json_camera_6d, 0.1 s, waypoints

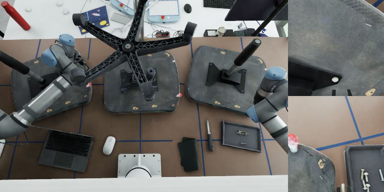R 669 90 1018, 19 63 76, -27 77 -57, 13. L -501 -96 1091, -33 63 70, 71 65 -26, 21. Camera 1131, 0 -32 -95
{"right": {"position": [0.669, 0.090, 1.018], "rotation": [0.943, 0.099, -0.319, -0.275, 0.773, -0.571], "gripper": 0.013}, "left": {"position": [-0.501, -0.096, 1.091], "rotation": [0.620, -0.414, 0.666, 0.713, 0.652, -0.258], "gripper": 0.021}}

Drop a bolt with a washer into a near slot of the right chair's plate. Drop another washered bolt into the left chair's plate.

{"right": {"position": [0.669, 0.007, 1.025], "rotation": [0.994, 0.058, 0.094, 0.003, 0.833, -0.554], "gripper": 0.000}, "left": {"position": [-0.441, -0.064, 1.059], "rotation": [0.714, -0.528, 0.461, 0.690, 0.642, -0.334], "gripper": 0.021}}
